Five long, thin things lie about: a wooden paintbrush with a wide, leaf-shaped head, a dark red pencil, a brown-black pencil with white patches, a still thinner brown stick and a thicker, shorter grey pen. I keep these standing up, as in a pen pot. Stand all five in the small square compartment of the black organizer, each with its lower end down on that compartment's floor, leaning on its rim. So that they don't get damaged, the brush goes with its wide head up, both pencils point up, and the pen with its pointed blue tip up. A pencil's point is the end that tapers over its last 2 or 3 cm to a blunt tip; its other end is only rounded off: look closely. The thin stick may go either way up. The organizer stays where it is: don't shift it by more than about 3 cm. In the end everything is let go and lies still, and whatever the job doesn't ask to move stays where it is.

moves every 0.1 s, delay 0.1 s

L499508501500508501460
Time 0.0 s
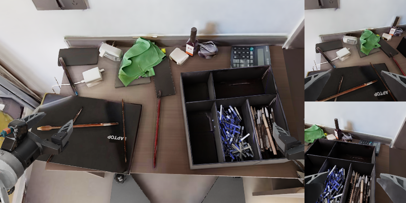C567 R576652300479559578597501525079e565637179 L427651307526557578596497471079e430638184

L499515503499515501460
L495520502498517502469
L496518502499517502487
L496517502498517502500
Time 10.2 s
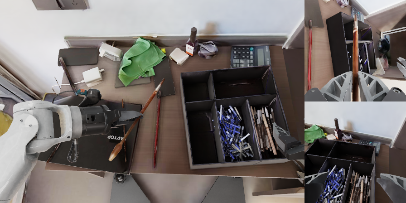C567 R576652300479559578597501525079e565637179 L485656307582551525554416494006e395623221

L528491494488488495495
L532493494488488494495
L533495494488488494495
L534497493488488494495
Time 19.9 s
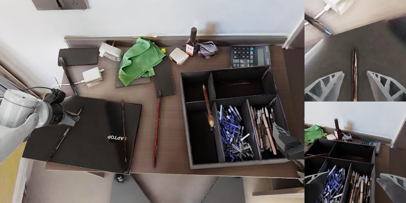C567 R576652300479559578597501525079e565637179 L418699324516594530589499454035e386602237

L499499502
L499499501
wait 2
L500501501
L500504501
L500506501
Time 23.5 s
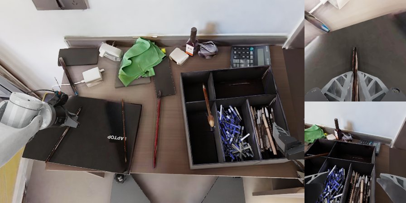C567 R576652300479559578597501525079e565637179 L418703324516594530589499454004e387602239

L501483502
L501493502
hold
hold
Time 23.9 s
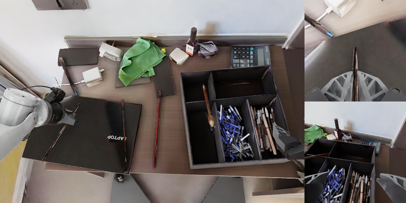C567 R576652300479559578597501525079e565637179 L418698325516594530589499454004e386600239

L516486513503499498496
L532473526506497497496
L543465535508497496496
L542465534508497496496
L541465533509497495496
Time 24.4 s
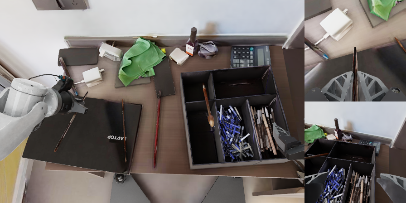C567 R576652300479559578597501525079e565637179 L429689334518591538591499459004e388602241

L541465533510497495496
L540465532510496495496
L541464533510496495496
L540465533511496494496
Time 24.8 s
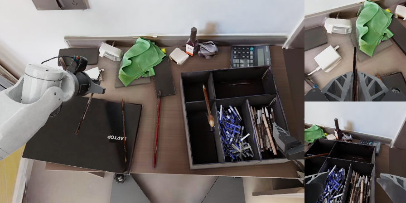C567 R576652300479559578597501525079e565637179 L445676347521584550593498464004e393607247

L541465533511495494496
L540465531511495494496e518506520
L541464532511495494496e520505521
L539465532511495495496
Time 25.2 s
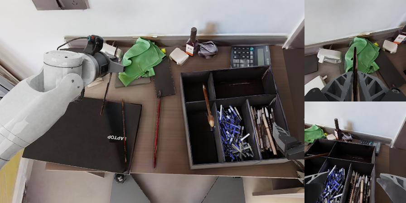C567 R576652300479559578597501525079e565637179 L462662359523573564596495471004e400611254

L540466532511495495496
L533473528509496496496
L528481524507497496496
L524485522507496496496
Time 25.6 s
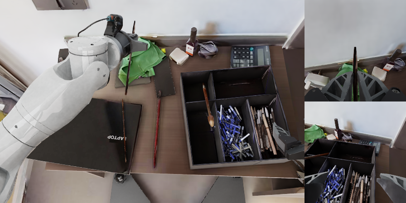C567 R576652300479559578597501525079e565637179 L477650371524562575597492476004e411613261

L517491514504498498496
L519496515504498498496
L522497521506497497496e527508511
L530499522506497497496e533508512
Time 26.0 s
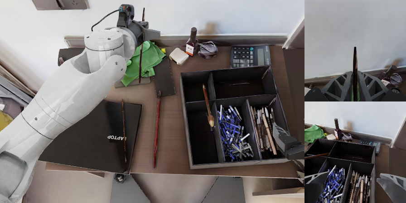C567 R576652300479559578597501525079e565637179 L486646378523555580597490479004e419615266

L518501515503498498496
L519501515503498498496
L523499520505497497496
L532501520506497497496
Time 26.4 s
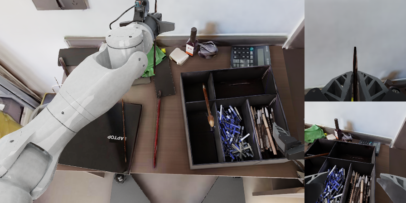C567 R576652300479559578597501525079e565637179 L495646385522549585598488482004e429617269

L518501513504498498496
L518502494503498498496
L520502482505496498496
L532504474506498497496
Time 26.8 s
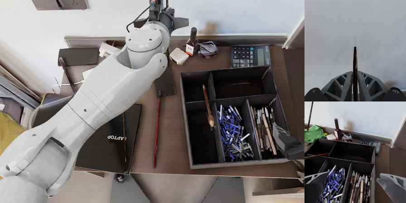C567 R576652300479559578597501525079e565637179 L504645387519542589598486486004e437618270

L527506470504499497496e510522483
L522507468502500498496e506522481
L520508466502499497496
L514504478
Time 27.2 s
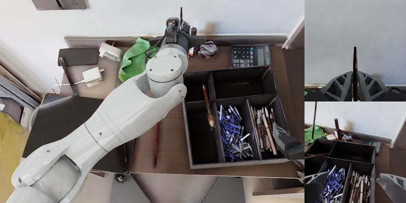C567 R576652300479559578597501525079e565637179 L513647375518536592598484487004e440626264

L509517484
L503527487
L503537484
L501525490
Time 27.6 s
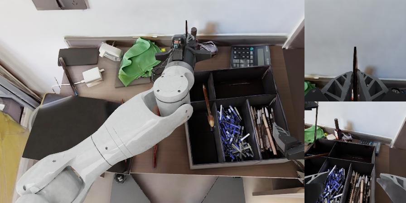C567 R576652300479559578597501525079e565637179 L516654368519534592598482487004e441630260

L499521495
L498520497
L498524496e505508491
L499520497e505507492
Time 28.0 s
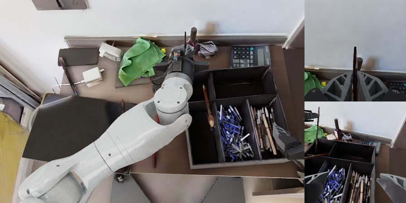C567 R576652300479559578597501525079e565637179 L516663366519534592598483487004e441632258

L498516498
L498512499
L500509498
L500508498
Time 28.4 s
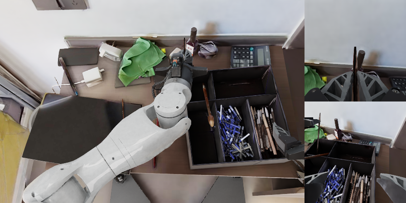C567 R576652300479559578597501525079e565637179 L515668366519535592598482487004e442633256

L500507499
L499507499
L500507498
L500507498
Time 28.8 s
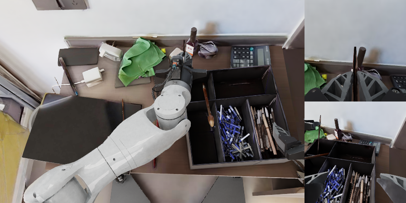C567 R576652300479559578597501525079e565637179 L515671365519535592598482487004e443634255

L500505499
L500503500
hold
hold
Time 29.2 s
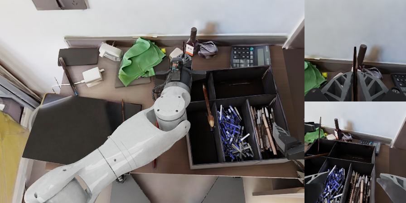C567 R576652300479559578597501525079e565637179 L515673365518535592598483487004e443634255

hold
hold
L500500499500500500537
L500500499500500500537
L500500500500500500527
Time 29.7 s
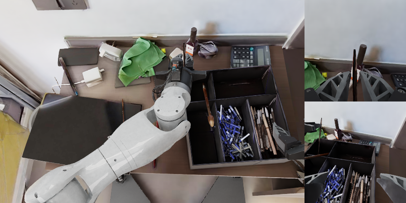C567 R576652300479559578597501525079e565637179 L515673365519535592598482487022e443634255

L500499500500500500508
hold
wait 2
L497492487
L494485475
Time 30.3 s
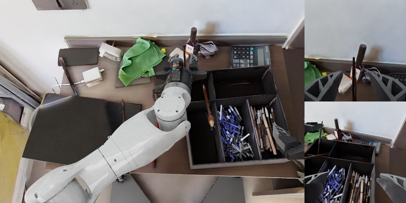C567 R576652300479559578597501525079e565637179 L515672364518535592598483487039e442634254

L497486475
L493494475497500501500
L485500471494499502500
L482501468493499501500
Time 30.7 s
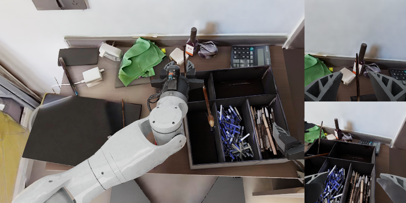C567 R576652300479559578597501525079e565637179 L511668354517538591598484488039e435636249

L481505471492498501500e485507477
L479511473492498501500e487507477
L476514474492498501500
L484509484495498501500
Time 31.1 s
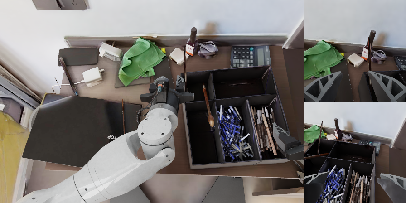C567 R576652300479559578597501525079e565637179 L502672343514548587599485493039e428638242

L486507485495498501495
L481511479493498502495
L476514475492498503500
L486509484495499501500
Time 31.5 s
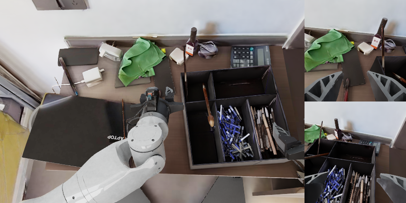C567 R576652300479559578597501525079e565637179 L494676335509556582599488497035e423638237

L486508485495498501500
L480511479492498502500
L476514475491498502500
L485508485495498501500e495501485
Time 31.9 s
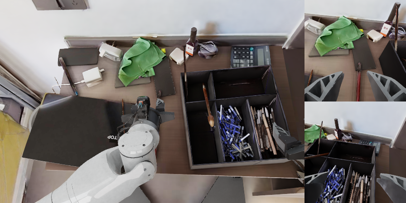C567 R576652300479559578597501525079e565637179 L486681328506564576600491500035e418637233

L485508484495498501500e497502485
L481511478492498501500
L476514475491498503500
L485507486495498502500
